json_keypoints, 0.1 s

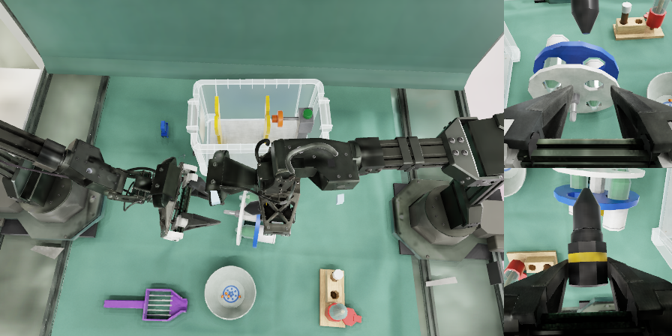R -52 -58 230, 1 -2 -100, 100 -2 1, 36. L -51 65 162, -7 -91 -40, -100 8 0, 36. Camera -281 -12 924, 40 1 -92, 5 -100 1
{"right": {"points": [-53.3, -55.5, 349.8, -80.3, -57.8, 229.7, -24.5, -58.8, 230.1]}, "left": {"points": [-42.4, 174.9, 210.2, -79.0, 67.4, 162.4, -22.8, 63.0, 162.5]}}

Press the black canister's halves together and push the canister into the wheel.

{"right": {"points": [-59.2, -121.2, 319.0, -66.4, -95.6, 201.6, -46.4, -96.6, 201.8]}, "left": {"points": [-41.4, 171.7, 192.7, -78.2, 72.3, 130.4, -24.8, 67.1, 130.3]}}
